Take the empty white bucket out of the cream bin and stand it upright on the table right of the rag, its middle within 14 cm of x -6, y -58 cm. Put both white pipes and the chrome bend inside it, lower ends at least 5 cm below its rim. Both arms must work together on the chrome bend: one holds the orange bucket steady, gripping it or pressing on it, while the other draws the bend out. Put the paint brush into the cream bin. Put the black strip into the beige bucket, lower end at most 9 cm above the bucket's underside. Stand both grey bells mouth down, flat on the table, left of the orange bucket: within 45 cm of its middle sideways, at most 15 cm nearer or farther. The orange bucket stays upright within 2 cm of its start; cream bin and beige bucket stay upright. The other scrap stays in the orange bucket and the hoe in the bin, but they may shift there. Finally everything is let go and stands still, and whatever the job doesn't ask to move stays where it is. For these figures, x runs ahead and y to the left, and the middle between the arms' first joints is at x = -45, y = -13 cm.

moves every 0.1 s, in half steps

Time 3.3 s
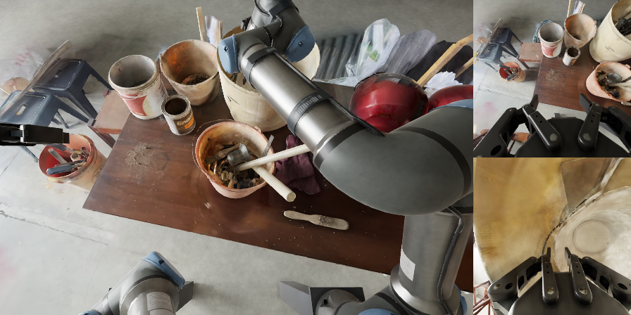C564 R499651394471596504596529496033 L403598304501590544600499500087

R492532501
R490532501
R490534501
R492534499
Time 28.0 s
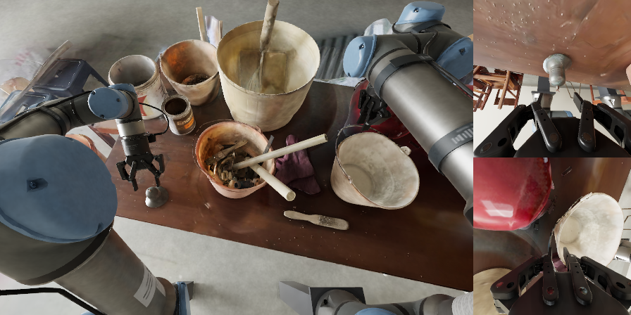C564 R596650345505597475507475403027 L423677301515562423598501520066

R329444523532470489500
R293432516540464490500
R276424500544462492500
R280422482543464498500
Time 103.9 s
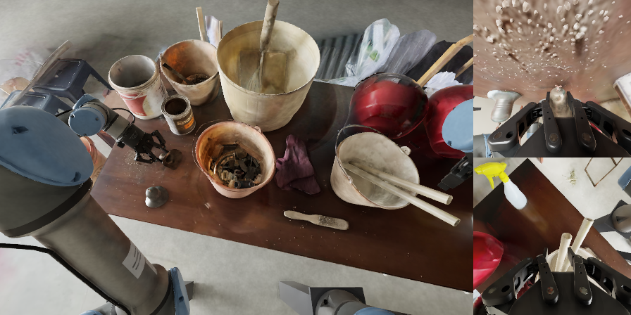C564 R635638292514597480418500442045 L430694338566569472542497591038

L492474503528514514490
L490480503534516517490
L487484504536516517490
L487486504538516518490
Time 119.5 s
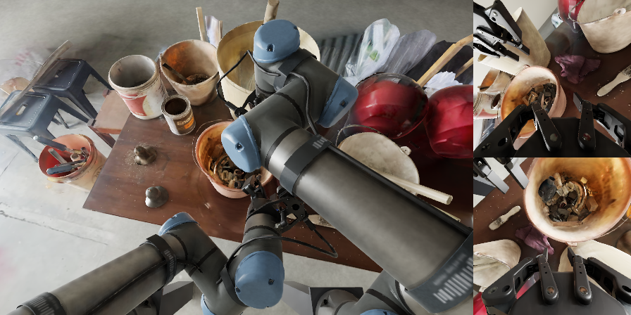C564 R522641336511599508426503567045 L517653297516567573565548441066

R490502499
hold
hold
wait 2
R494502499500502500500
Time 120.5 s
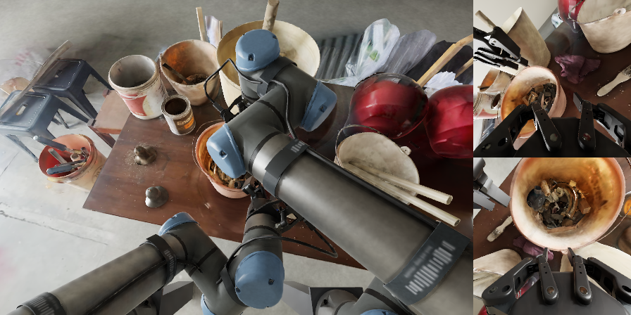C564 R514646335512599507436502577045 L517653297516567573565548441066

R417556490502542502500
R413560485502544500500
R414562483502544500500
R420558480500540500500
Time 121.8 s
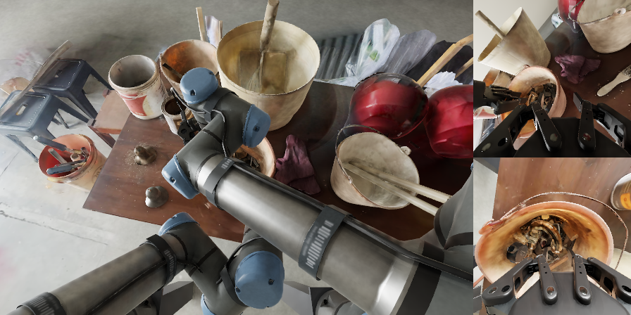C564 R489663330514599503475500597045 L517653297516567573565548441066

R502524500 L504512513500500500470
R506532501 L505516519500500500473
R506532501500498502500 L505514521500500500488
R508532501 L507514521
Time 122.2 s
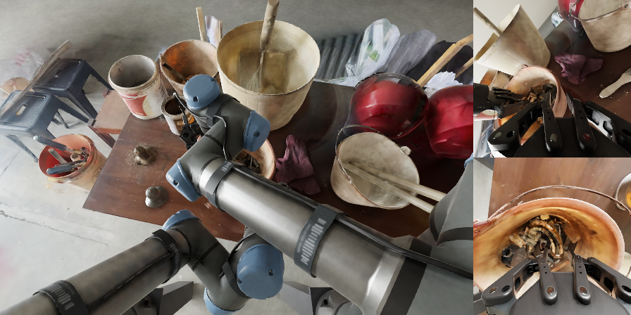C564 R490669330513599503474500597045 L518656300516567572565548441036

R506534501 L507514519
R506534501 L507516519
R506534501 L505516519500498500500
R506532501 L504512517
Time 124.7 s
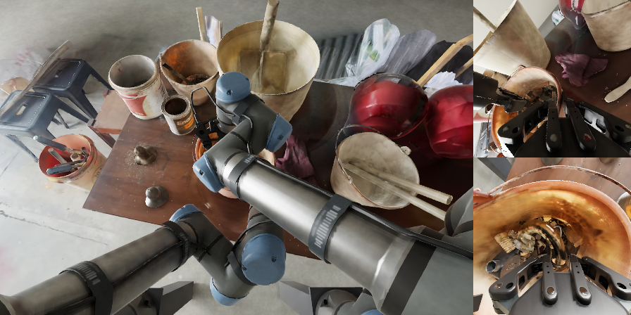C564 R491671330492600495464501593030 L519659304515567572565549442014

R493460503490488529490
R495460503490486529490
R496462501490488529490
R496462501488488529490
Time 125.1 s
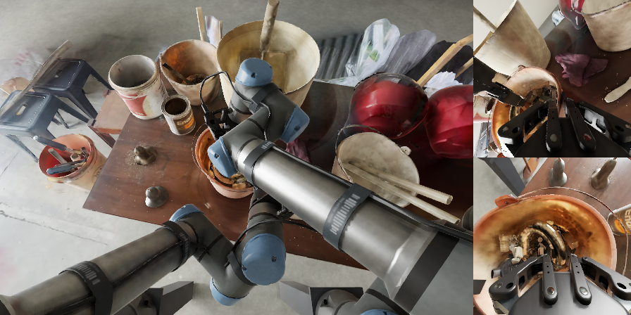C564 R490665330475596487456501590030 L519659304515567573565548442014

R498462502488490529490
R498462502486490528490
R500466502486490526490
R500476502489492519490
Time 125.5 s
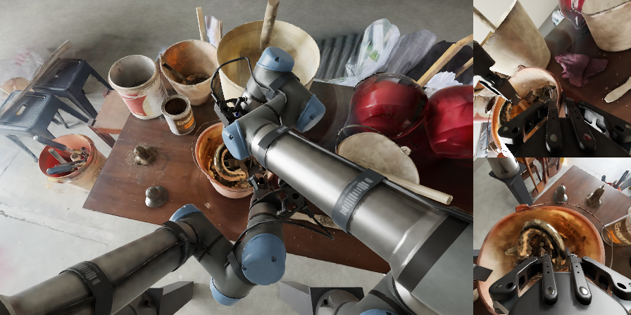C564 R490659330461589477450501587030 L519659304515567573565548442014

R500480502491494517490
R498478502491494517490
R498476502491494519490
R498478502494494513490
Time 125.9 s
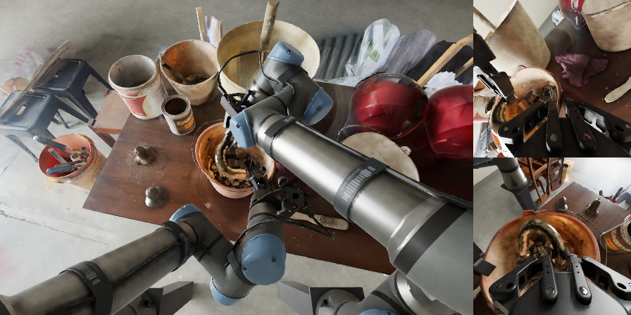C564 R490656331454584471447501585030 L519659304515567573565548442014

R500480500495496509490
R500480502495498507490
R500482502497498508490
R498484502
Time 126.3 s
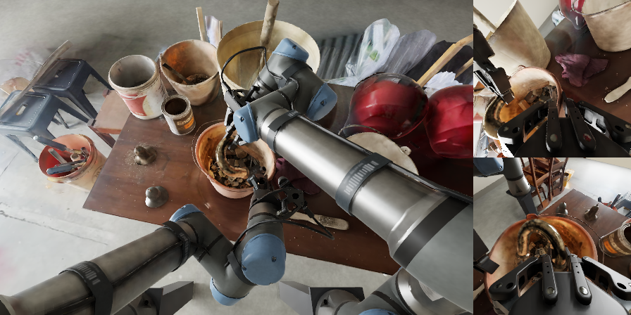C564 R490653330449580467446500584030 L519659304515567573565548442014

R498484502
R498484502
R498484502
R498484502
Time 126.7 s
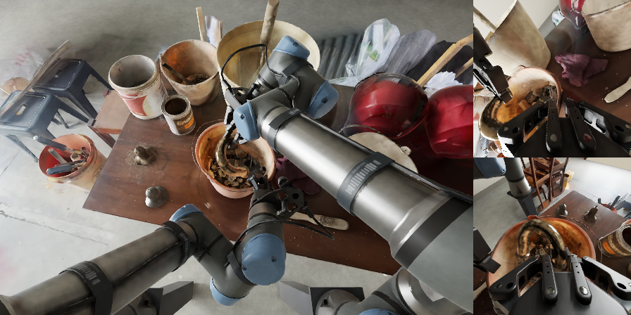C564 R490652331449580467446500584030 L519659304515567573565548442014

R498484500
R498486500
R498488500
R498488502
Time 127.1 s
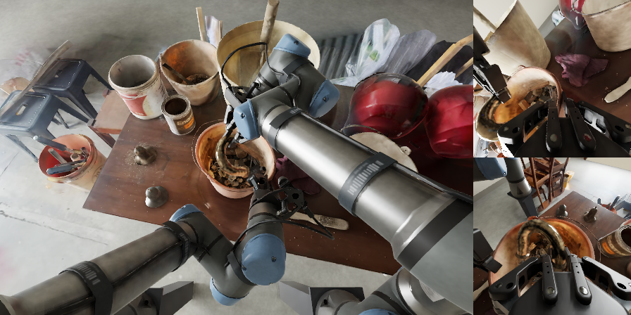C564 R490651330449580467446500584030 L519659304515567573565548442014

R498486502
R498486502
R498488500
R498488500
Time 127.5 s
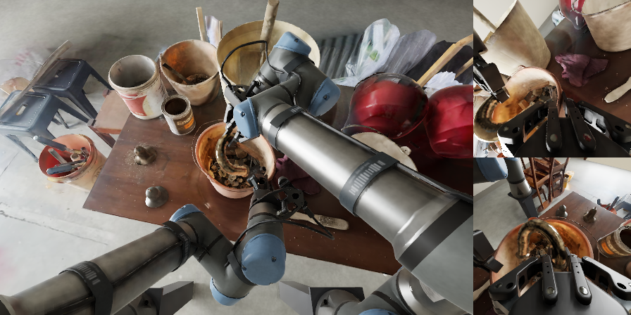C564 R490649331449580467446500584030 L519659304515567573565548442014

R498488500
R498488502
R498486502
R498486502
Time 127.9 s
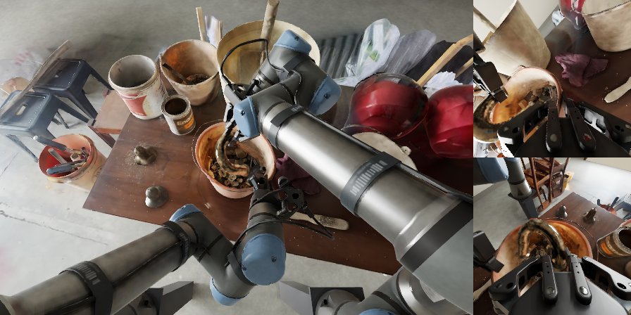C564 R490648331449580467446500584030 L519659304515567573565548442014

R498488500
R498490500
R498490500
R498492500
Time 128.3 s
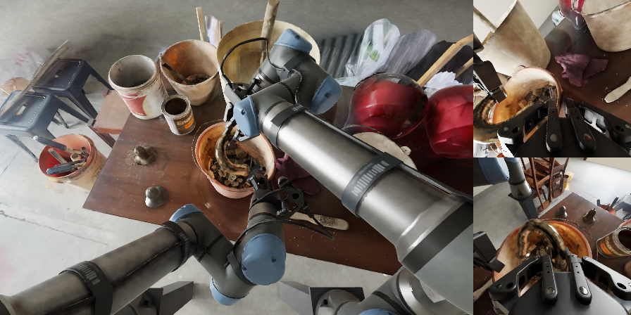C564 R490648331449580467446500584030 L519659304515567573565548442014

R498494502
R498496502
R498496500
hold
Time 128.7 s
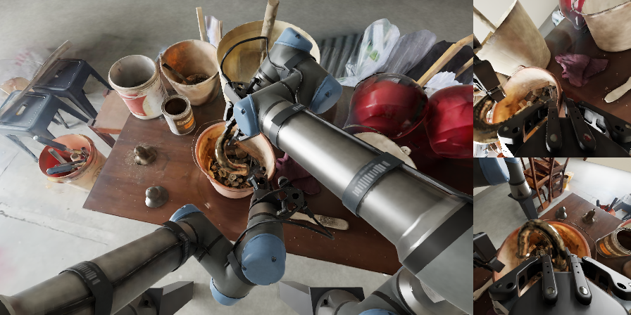C564 R490647331449579467446500584030 L519659304515567573565548442014

hold
hold
hold
R515484508505504497490
R552436532516518490490
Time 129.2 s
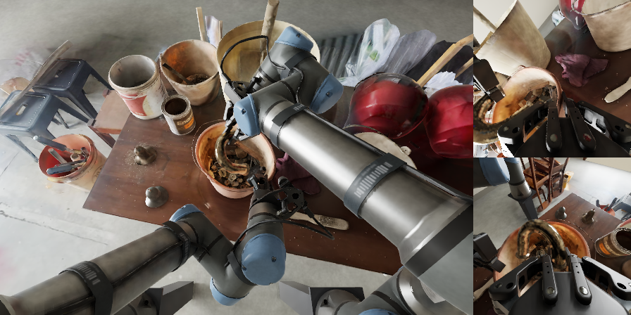C564 R491645331450581469447499585030 L519659304515567573565548442014

R607368558533536485490
R661302572549556481490
R701260566559572480490
R640336537540550488490
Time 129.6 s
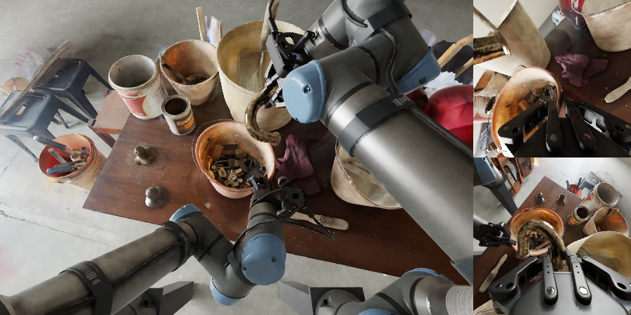C564 R515616342455589505472480594030 L519659304515567573565548442014

R647332517537554493490
R660324501539556496490
R642340499535550497490
R609380486528538500490
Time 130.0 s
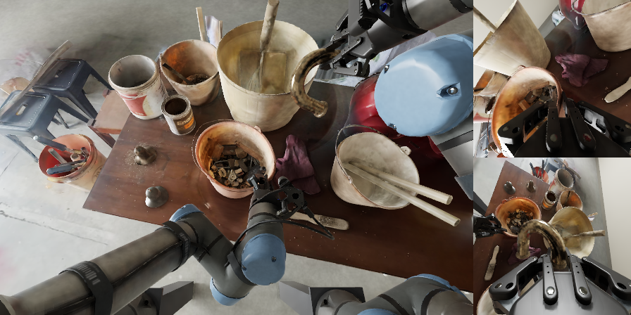C564 R544583343466584542505457590030 L519659304515567573565548442014

R573422486518526501490
R563434487516522500490
R516486498502506500490
hold
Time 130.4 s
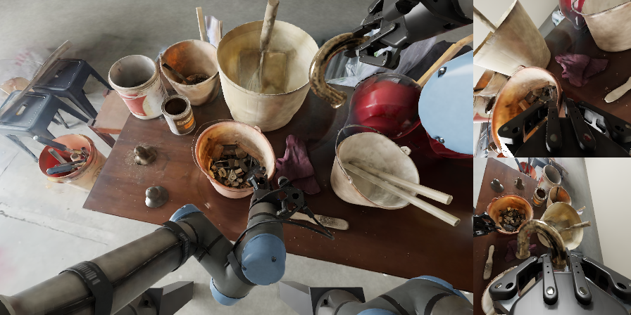C564 R552574341471581551514450586030 L519659304515567573565548442014

hold
hold
R526534504494510497490
R588620505481536489490
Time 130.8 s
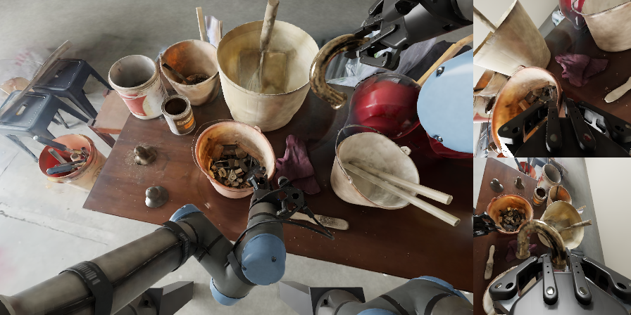C564 R553575341471581551515451586030 L519659304515567573565548442014

R669726488466566481490
R636678485474552486490
R663700453472562482490
R684716420471570478490
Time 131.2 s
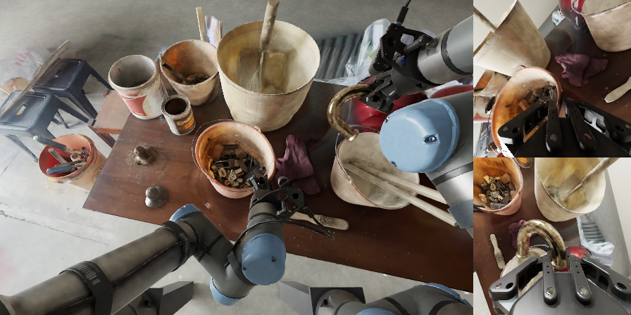C564 R583614337501592539545465582030 L519659304515567573565548442014

R663692423473560480490
R627640420480546483490
R584592437488532488490
R571580446488526488490
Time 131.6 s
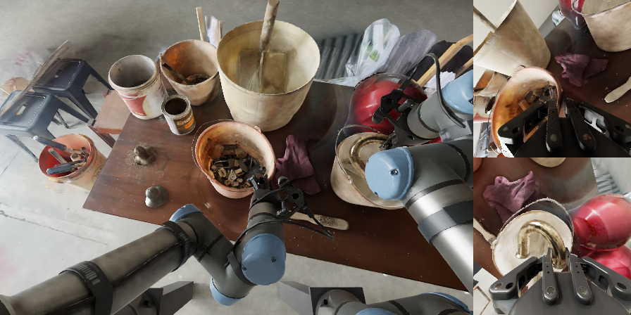C564 R607641322521595523565469569030 L519659304515567573565548442014

R516518488496506497490
hold
hold
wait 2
R502518502500502498490
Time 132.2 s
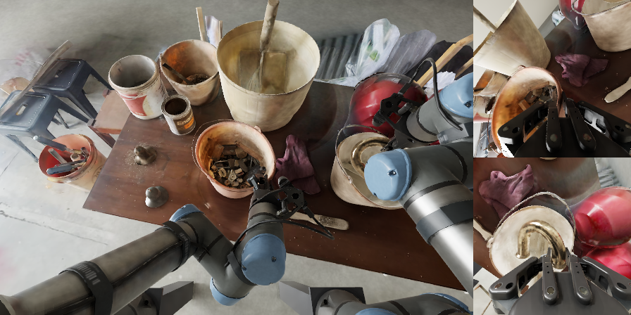C564 R608643322522595522566469569030 L519659304515567573565548442014

R505558507501508490490
R509606507505516482490
R512630502507518479490
R515620492507518479490
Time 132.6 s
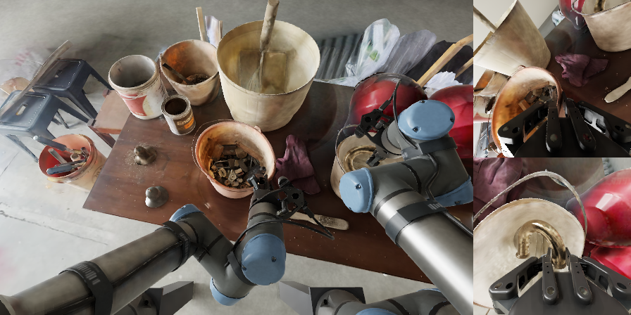C564 R610661322533592523568460561030 L519659304515567573565548442014

R512582490506512485490
R505538493503506492490
R500510498
hold
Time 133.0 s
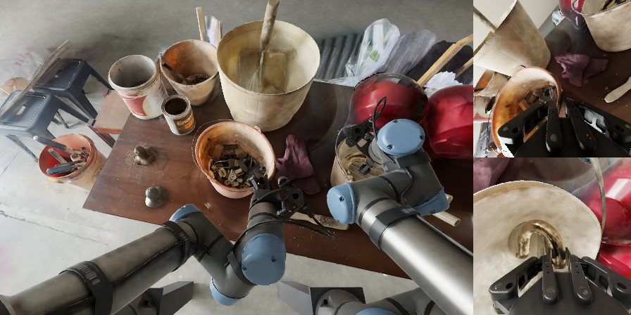C564 R611668321539589523568455558030 L519659304515567573565548442014

hold
hold
R500508500 L500500500500500500514
R500514500 L500500500500500500512
R500520500 L500500500500500500525
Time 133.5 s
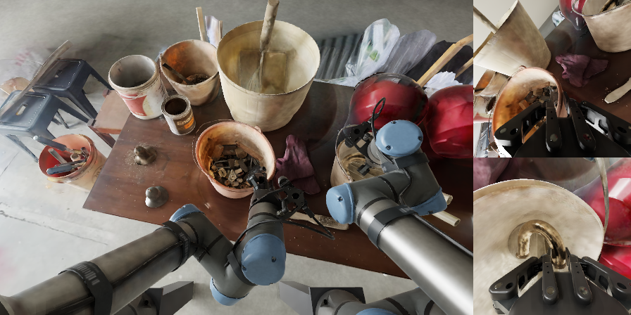C564 R611669321539589523568455558030 L520659304515567573565549442024

R500520498 L498504500500500500517
R500518498 L497498492500500500512
R500514498 L494490483
R500508500500500500514 L495484477
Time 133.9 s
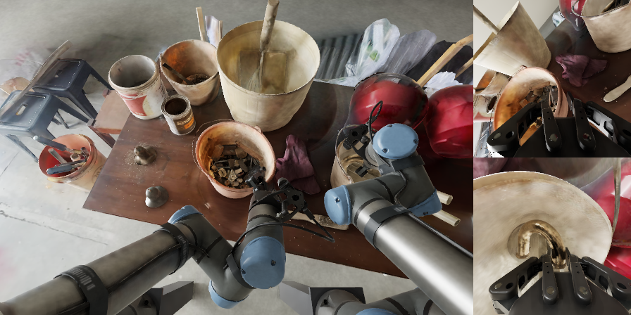C564 R611672321539589523568455558030 L519658303515567573565549442039

R500504500500500500511 L495482477
R495492495500500500511 L495482479
R491480493500500500506 L495480479
R487470492 L495480481
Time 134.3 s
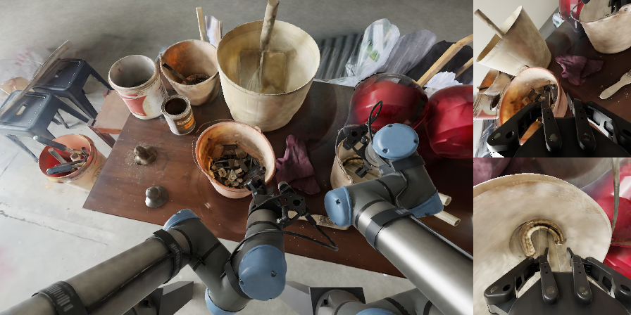C564 R610670320539589523568456558041 L518654299515567573565549442039

R487468494 L496478483
R487470494 L496476485
R487470494 L498474488
R487470494 L499472490
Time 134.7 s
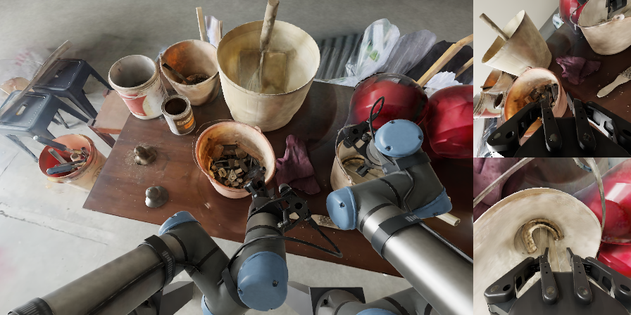C564 R607665319539589523568456558041 L518649297515567573565549442039

R487468492 L499474492
R487470492 L499472492
R489470494 L497472492
R487470494 L497472490
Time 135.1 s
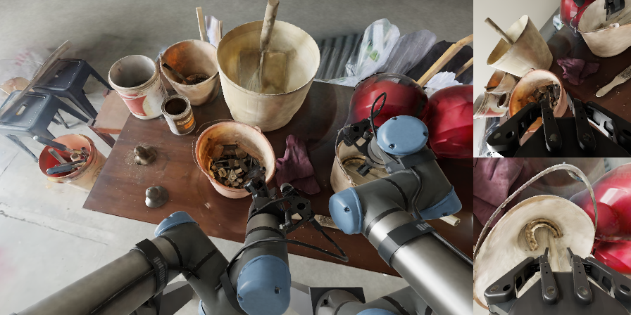C564 R605660318539589523568456558041 L517644295515567573565549442039

R487468494 L497474490
R487468492 L499474490
R489470494 L499472492
R487470492 L499472492
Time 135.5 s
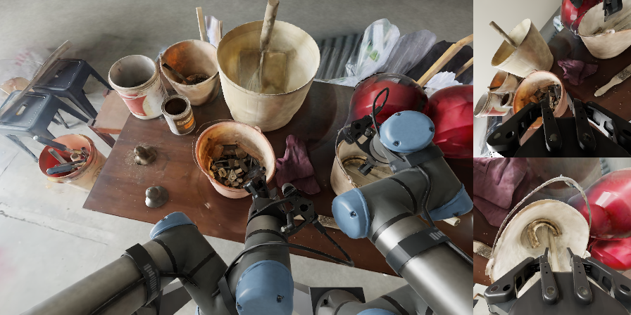C564 R603655317539589523568456558041 L517639294515567573565549442039

R487470494 L499472492
R491476495 L499484494
R496486499 L499494496
R498494500 L500500498
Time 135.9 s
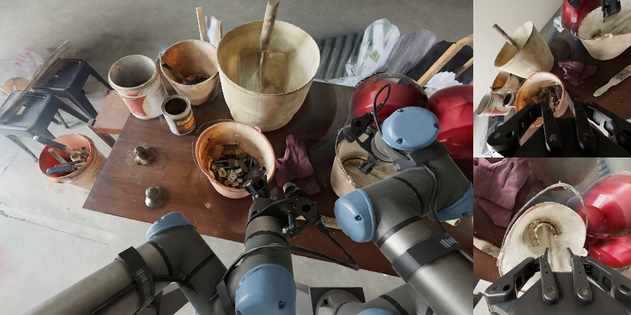C564 R601651316539589523568456558041 L517636293515567573565549442039

R498494500
R496494497
R496492497
R496492499
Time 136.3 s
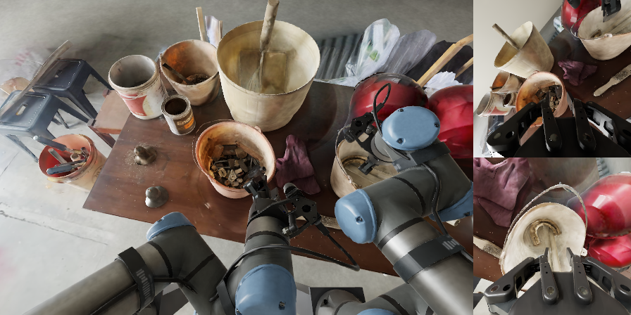C564 R601651315539589523568456558041 L517636292515567573565549442039

R498492500
R498494500
R498494500
R498494500
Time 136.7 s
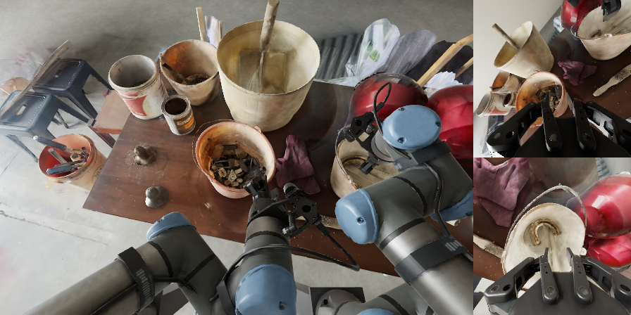C564 R601650315539589523568456558041 L517636292515567573565549442039

R498494500
R498496500
hold
hold
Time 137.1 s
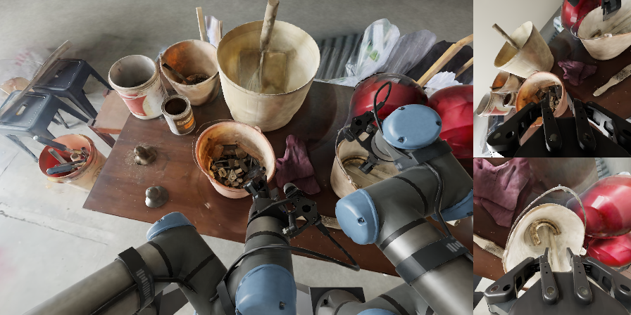C564 R600649315539589523568456558041 L517636292515567573565549442039

hold
hold
hold
hold
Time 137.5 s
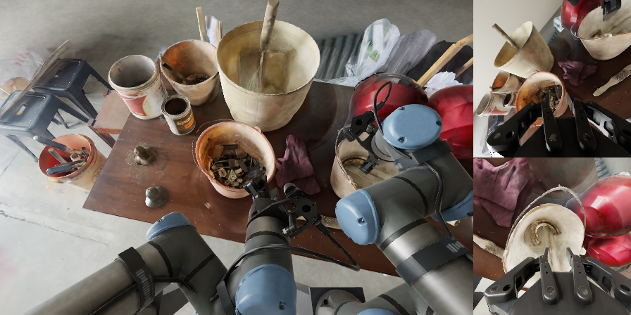C564 R600649315539589523568455558041 L517636292515567573565549442039

hold
hold
hold
hold
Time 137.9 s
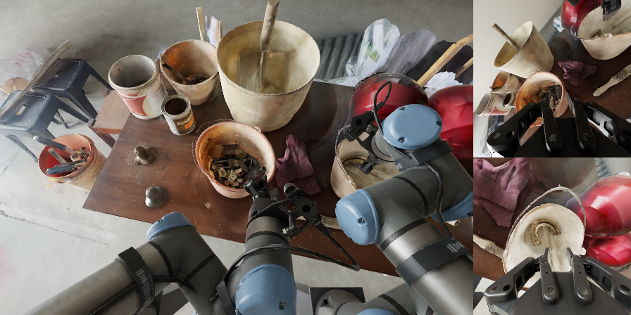C564 R600649315539589523568455558041 L517636292515567573565549442039

hold
hold
hold
hold
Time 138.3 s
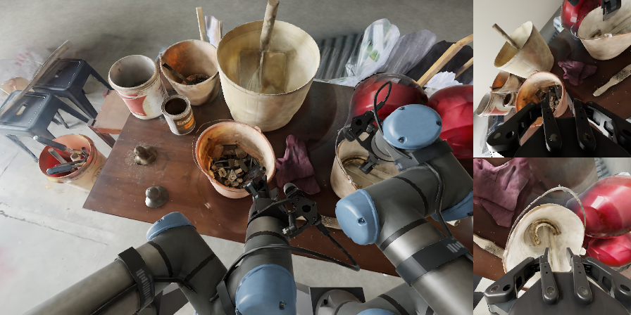C564 R600649315539589523568455558041 L517636292515567573565549442039

done
